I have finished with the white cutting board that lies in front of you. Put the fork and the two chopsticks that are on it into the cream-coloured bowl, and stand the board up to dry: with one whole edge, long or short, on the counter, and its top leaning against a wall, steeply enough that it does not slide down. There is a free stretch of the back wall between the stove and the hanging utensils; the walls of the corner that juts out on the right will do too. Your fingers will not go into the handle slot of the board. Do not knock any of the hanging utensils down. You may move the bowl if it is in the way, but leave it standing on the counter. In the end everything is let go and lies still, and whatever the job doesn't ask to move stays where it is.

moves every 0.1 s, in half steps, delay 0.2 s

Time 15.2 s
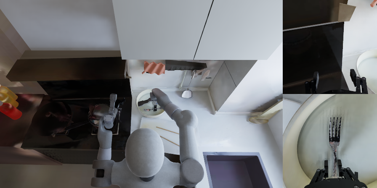C556 R524815423499599510487490599020e562723349 L450768425517528595598500482071e429791296

R531422467498510502500
R534440458498512502500
R548466439498516502500
R556482424498520502500
R569500408494524501500
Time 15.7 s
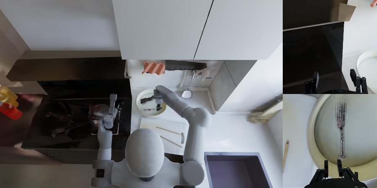C556 R531800412499600508498492600020e578711344 L450768425517528595598500482071e429791296

R572510402494524501500
R572526400494524503500
R570534400494526503500
R566544402494524503500
R562548405494522503500
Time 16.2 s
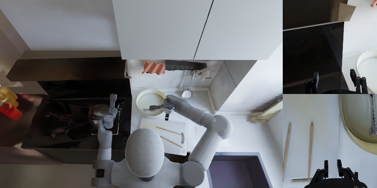C556 R549804387500600504520496598020e600710332 L450768425517528595598500482071e429791296

R548540424494518501500
R534530446494514501500
R515514474498506502500
R505504489
hold
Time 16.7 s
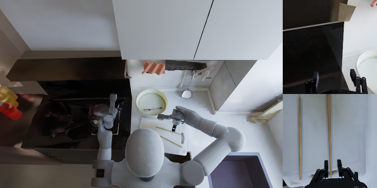C556 R560813371500600500533500594020e613715322 L450768425517528595598500482071e429791296

hold
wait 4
R477516509
R457532515
R463546508
R478554500
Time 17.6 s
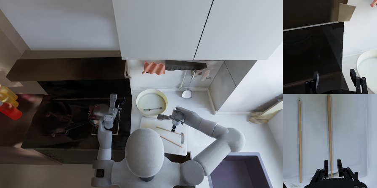C556 R556815373499600501533499594020e612718323 L450768425517528595598500482071e429791296

R490548497
R495540494e486508516
R498524498498502500480e487494513
R502510502500500498480
R502504500500500498490
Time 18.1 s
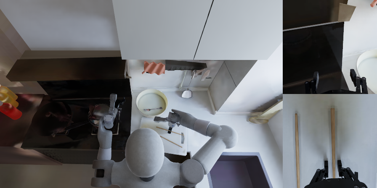C556 R553826373499600500534500594008e608722327 L450768425517528595598500482071e429791296

hold
hold
hold
R497474506
R494446515
R483414532
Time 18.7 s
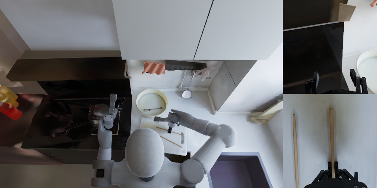C556 R553823374500600499534501594005e606719329 L450768425517528595598500482071e429791296

R478394541504496500496
R472404557506492499496
R469420568508490499496
R458446579510484499496
R449464590512480499496e428462542
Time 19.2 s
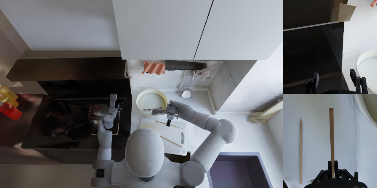C556 R547804383500600501530499595005e600710333 L450768425517528595598500482071e429791296

R441484601512476499496e413480550
R436492612514472497496
R433502610512472497496
R431506608512472497496
R435506606512472499496
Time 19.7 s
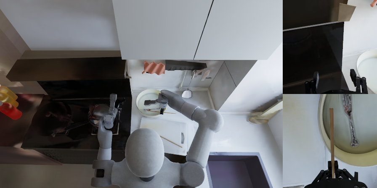C556 R533799410499599512508488599005e580706343 L450768425517528595598500482071e429791296

R435506602512474499496e394556528
R450506578508480497496
R457510549504486500496
R479506526504494500496
R492504505
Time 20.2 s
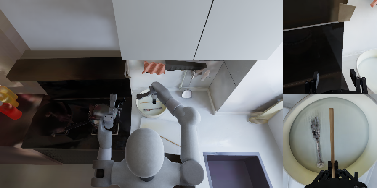C556 R519799434497598521487479597005e559715349 L450768425517528595598500482071e429791296

hold
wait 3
R500522502
R500544500
R498574496
R498588496
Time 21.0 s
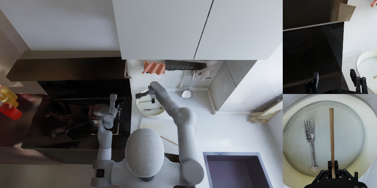C556 R518803435497598522487478597005e554720349 L450768425517528595598500482071e429791296

R497578492498500500517
R497560492498500500517
R498530498498498500513
R498512496
hold
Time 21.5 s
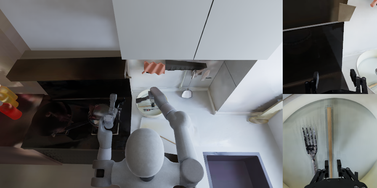C556 R518819434497598521487479597020e550729349 L450768425517528595598500482071e429791296

hold
hold
hold
R504468496500504500500
R505438491
R512414481498508502500
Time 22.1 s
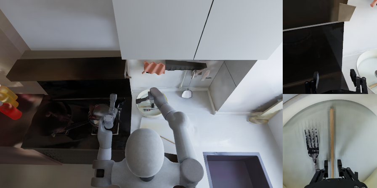C556 R518816433497598520488480597020e553726349 L450768425517528595598500482071e429791296

R516410466496512502500
R526428447496512502500
R531448432496514502500
R544472407494520503500e610472472
R550488388492522503500e619490463
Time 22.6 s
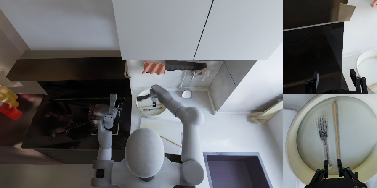C556 R524800419499599517500483599020e572713346 L450768425517528595598500482071e429791296

R553504376490524505500
R555510373490524505500
R555516373490524505500
R554524371490526503500
R554534371488526501500
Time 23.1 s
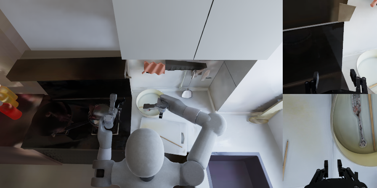C556 R537801391499599511521489597020e595711336 L450768425517528595598500482071e429791296

R552542372488526503500
R556536381492526499500
R556534383492526499500e551490436
R543524411494518501500
R529518434496514500500
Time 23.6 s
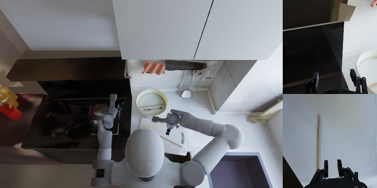C556 R550811359500600502544498590020e611713322 L450768425517528595598500482071e429791296

R512510466498508500500
R502506484e502494496
Re498490502
hold
hold
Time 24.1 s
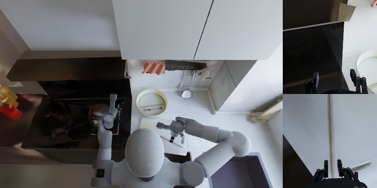C556 R554813351501600500550499587020e616714316 L450768425517528595598500482071e429791296

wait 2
R488518505
R481538510
R486550503
R492552499e473498533
R498542498e477490529
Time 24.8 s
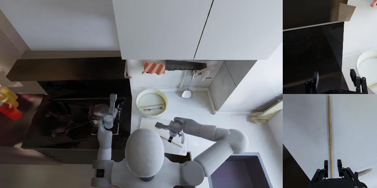C556 R551819352500600501550499587020e614714320 L450768425517528595598500482071e429791296

R502526504
R502516502500500500479
R502510498500500500479
R502504498500500500490
R502504500500500500495e494494505
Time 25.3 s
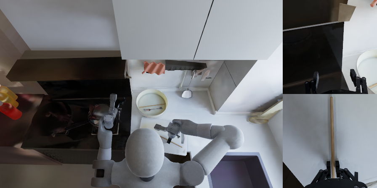C556 R551826352500600501549500587005e610714324 L450768425517528595598500482071e429791296

R502504500500500500495e494494505
R502502500500500500496
hold
hold
hold
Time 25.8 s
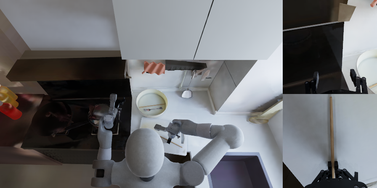C556 R551825352500600500549500587005e610712324 L450768425517528595598500482071e429791296

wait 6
R497474510
R494446521
R489412543
R484392556
R478402577508494499495e465432514
R475422585510488497495e452432525
R471448604512484495495
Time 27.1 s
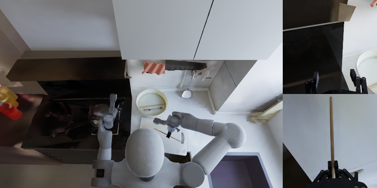C556 R547806362499600500548501588005e606704325 L450768425517528595598500482071e429791296

R464470617514480497495
R459488623514476497495
R459498627515474494495
R457502627515474494495
R457504625513474495495
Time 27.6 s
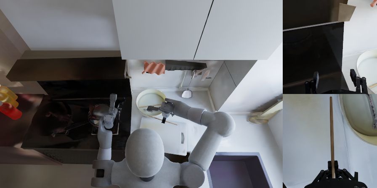C556 R538798392501599513530488595005e589697336 L450768425517528595598500482071e429791296

R457506627513476495495
R455506628513476495495e426558540
R457508623514474497495e429572536
R454514616512476499495
R466510590510482497495
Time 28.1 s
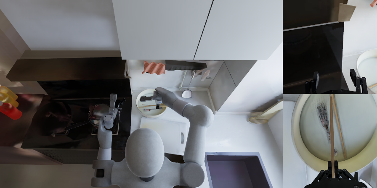C556 R527798426499597526505474596005e568703346 L450768425517528595598500482071e429791296

R471508566508488497495
R487508532504494498495e470542505
R497508506e496522502
R500506496
R504500500
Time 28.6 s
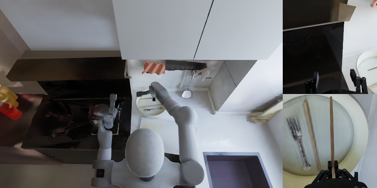C556 R521799440498595532494468595005e555715349 L450768425517528595598500482071e429791296

hold
hold
R502522500
R504544502
R502572498
R502590498
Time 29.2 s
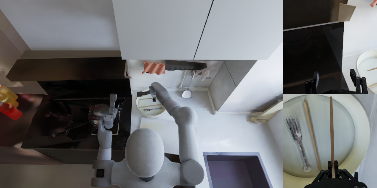C556 R522805441498595532496468595005e555719349 L450768425517528595598500482071e429791296

R501578494498500500516
R499560494498500500516
R500530500500498500513e494532497
R498512498e500518498
R496504496
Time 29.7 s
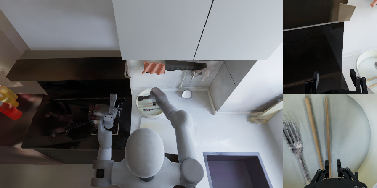C556 R522818441499595532494468595020e552728349 L450768425517528595598500482071e429791296

hold
hold
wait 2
R502478500 L504502500498508516500
R504456500 L508506499497514532500
R516450500500506498500 L508506499497522551500
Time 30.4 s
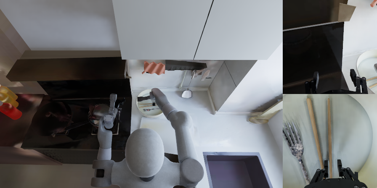C556 R522818440498595531495469595020e554728349 L451769425518529594598504480071e425788298

R528460495498510498500 L514512497495530563500
R555478484494516499500 L512510499496534571500
R580490479490522497500 L516512498496536571500
R598498475489526495500 L516512498496536571500
R601500471489528495500e557500492 L516512498498536571500
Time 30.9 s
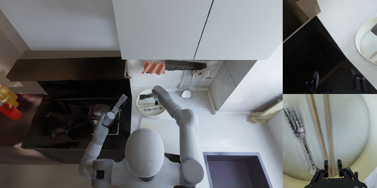C556 R533811436503597526505474596020e561722349 L455772424523545587572552454071e403773306

R580498479492518497500e553504492 L518510500497538569500
R551502488496508502500 L522512500497542567500
R549502489 L524512499497544565500
R561500489 L526516497497544565500
R577496490 L534518498497546561500
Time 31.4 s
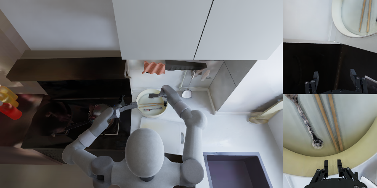C556 R551812431508598519518480596020e574721347 L462777422520562576508576436071e392751320

R587496489 L540522496494550559500
R591496488 L544526495492552557500
R591498486 L548528495492552555500
R591498486 L560534494494554553500
R593498486 L568540493494554553500
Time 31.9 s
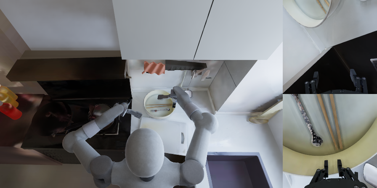C556 R571812427508598519517480596020e587719342 L472785420515576563439557445071e399739333

R593496486e549506471 L581552489491552547500e575466560
R591496486e547510471 L593560486490552541500e587468557
R587502483 L599564485492548535500
R589502482 L605568485493544529500
R579502485 L605570485491542527500
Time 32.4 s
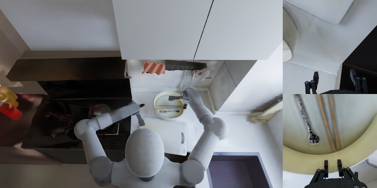C556 R593811424508598520517479596020e598719336 L493800417509586550404521481071e418733346

R567502489 L603570483491542527500e619498525
R535500492 L579554485494532521500e598496514
R514500497 L553536492498522514500
L524518499499510508500
L508506499
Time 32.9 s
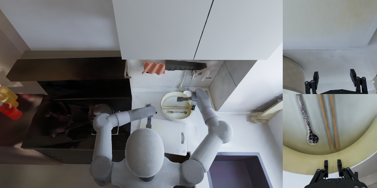C556 R606811422508598520518479596020e602720333 L516815413506590542401501514071e442734352

hold
hold
hold
L500530500
L500556500
L499558492
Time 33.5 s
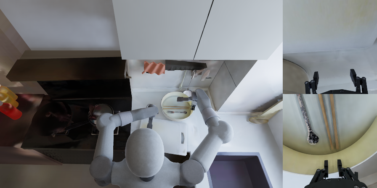C556 R606811422508598520518479596020e602720333 L517817413506590543401500514071e445735352

L499546488
L498526478
L495510468
L493502451
L491502437
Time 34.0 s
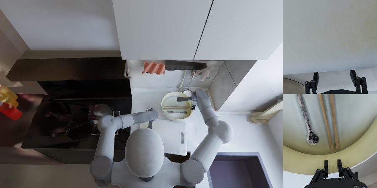C556 R606811422508598520518479596020e602720333 L516826409506590542401500514071e445740351

L493504432
L495506434
L497506458
L500506480
L499504494
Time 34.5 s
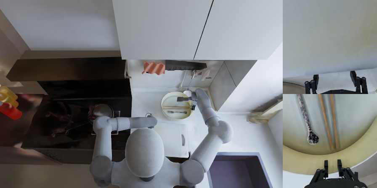C556 R606811422508598520518479596020e602720333 L514826396505590543401500514071e439740351

L499504494
L499504494
L499504494
L500504496
L502502496
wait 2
R525500489500504500500 L500476502
R550500479500508500500 L499450506
R571500468500510500500 L490422517
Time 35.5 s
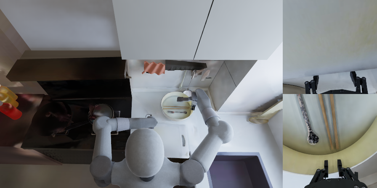C556 R607811421508598520518479596020e604720331 L514826395505591541401499514071e437738351

R577500466500512500500 L477408527
R576500458502518500500 L453414529506498497500e450424501
R571498450502522500500 L435422527508498497500e437420495
R562498439500530500500 L409422534510498501500
R551498434500538500500 L401426529508500499500
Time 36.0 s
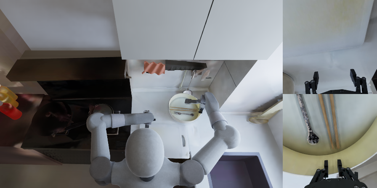C556 R625811411511598518531479593020e611719323 L505808397506591541401500514071e427727350

R538500425498540502500 L395426530508498497500
R530500420494542505500e534506444 L395424530508498497500e412444453
R526500421493542507500e529510449 L395424530510498499500e418446447
R523504419491538509500 L391422530510498501500
R523504417491534511500 L398428527508498499500
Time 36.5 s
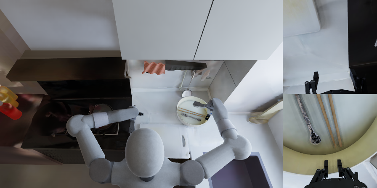C556 R635811392515598510562483576020e620719310 L479792402507589545401500515071e406715341

R523500419493530511500 L402428527508496497500
R525500419493528509500 L424442522508496497500
R525502417493526511500 L444454520508498499500
R523502417493522511500 L473472513
R523500417493518511500 L491482511
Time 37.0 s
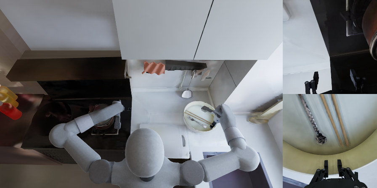C556 R641812371507600499581495558020e625719297 L457779405507588548401500515071e392710328

R523500419497516506500 L499488508
R526500421500516502500 L499488508
R521500429502512500500 L499492506
R518500442502510500500 L498494504
R507498469500506502500 L500496502
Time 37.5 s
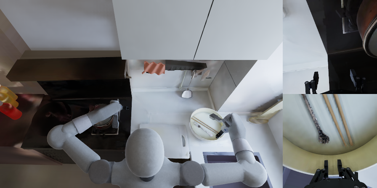C556 R648812350503600496589500546020e628721282 L456777406507587549401500515071e390710327

R501498490 L500498502
hold
hold
hold
hold
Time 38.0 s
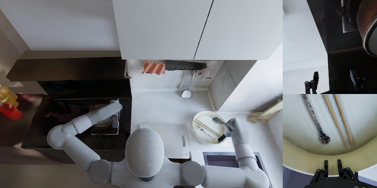C556 R648812347502600495589500545020e628722276 L456777406507587549401500514071e390710327

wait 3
R497472506
R495444511
R484436516506504503500
R475440513511508505500
R458456505515516510523
R441472498522524518523
R430486489526530521515
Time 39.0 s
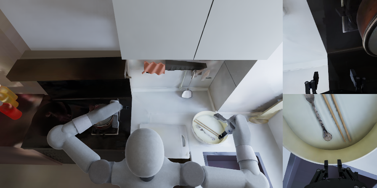C556 R642798349497600501592502539028e627723269 L456777406507587549401500514071e390710327

R426494488531534523500e478528408
R420498485531534525500e470526405
R419504475527536527500
R423506476523532528500
R430500483521528526500e450550425
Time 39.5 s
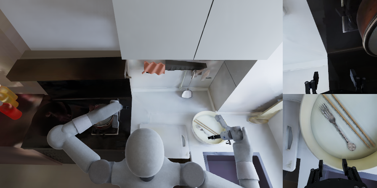C556 R622796347480593531598517511043e622729250 L456777406507587549401500514071e390710327

R438498489519522524500
R447502490514518521500
R451514475506518519500
R446520468504516522500e498308520
R431526459503518532500
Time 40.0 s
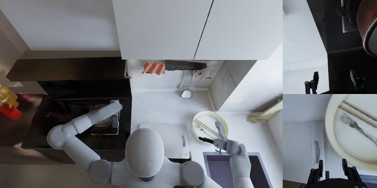C556 R605793347469578554592539498043e615722238 L456777406507587549401500514071e390710327

R409526458507522544500e501322600
R386530448510528555500e505390584
R373536437509530561500e515460565
R376540431508528557500
R379530445514528555500
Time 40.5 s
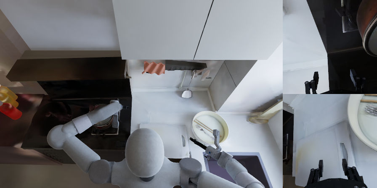C556 R583796340455555570569571488043e617697250 L456777406507587549401500514071e390710327

R381534438512528555500
R382536434514528553500
R397536441511520543500e536674649
R404534448506510534500
R418534447503510530500
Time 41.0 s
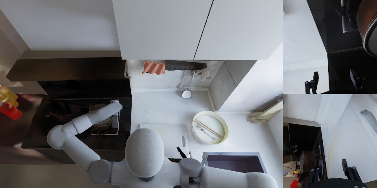C556 R557802328460521589528596490043e626720267 L456777406507587549401500514071e390710327

R429536441501512528500
R446548444501518526500e461614420
R450560445501520526500e448614411
R467578455502514518500
R483588474503510510500
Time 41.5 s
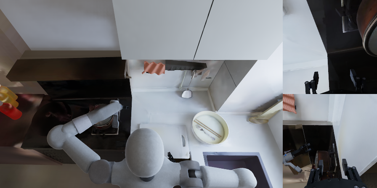C556 R542810320466505594505600496043e621749270 L456777406507587549401500514071e390710327

R493576493506506503500
R495564494504504502500
R499538494
R497512494e488506481
hold
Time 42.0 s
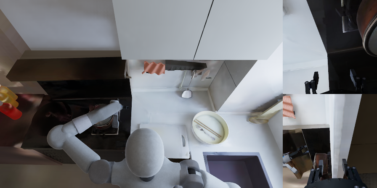C556 R540826317471500596500600500043e611764259 L456777406507587549401500514071e390710327

R500504496
hold
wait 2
R494502517
R488504536
R485498546
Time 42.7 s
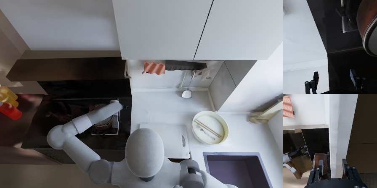C556 R540827317471501596500600499043e610765257 L456777406507587549401500514071e390710327

R485496546e488508483
R487496544e485506473
R493500533
R496498517500502502460
R499496508502500502460
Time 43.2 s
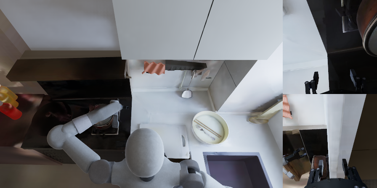C556 R536827328470501596500600499043e608767256 L456777406507587549401500514071e390710327

R498498502502500500470
R500500502502500500486
R500500502500500500486
R500500502500500500486
hold
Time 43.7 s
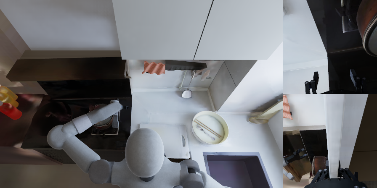C556 R536827329471500596500600500014e608767256 L456777406507587549401500514071e390710327

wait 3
R500488502494500501490
R500476502490500501490
R500462504486500502490
R501456508482500500490e531452487
R502454514480500500490e529448487
R503454512480500502490
